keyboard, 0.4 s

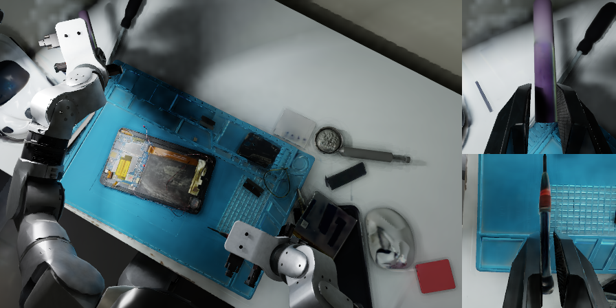R 29 788 -4, -45 87 20, 42 1 91, 9. L -254 778 345, -17 70 69, 97 0 24, 18. Camera 861, 0 98 19, 100 0 0

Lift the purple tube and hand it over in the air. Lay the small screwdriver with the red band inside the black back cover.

R> d40 f4 s21 e3 x9 L> x18
